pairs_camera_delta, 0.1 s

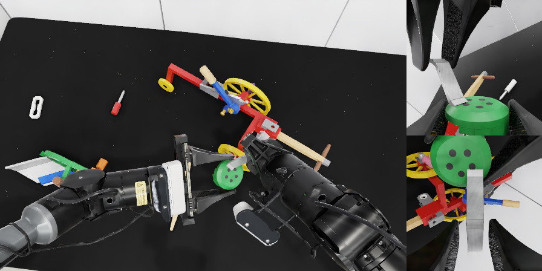R 82 26 585, -32 -33 89, -67 -59 -45, 25. L 38 64 622, 97 -11 22, 8 98 17, 51. Camera 800, 0 -36 -93

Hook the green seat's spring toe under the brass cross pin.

R: position x=+2 y=+2 z=-4 rotation rx=-0.1 ry=+0.1 rz=+0.0 grip=+1 | L: position x=+0 y=+0 z=+0 grip=-41
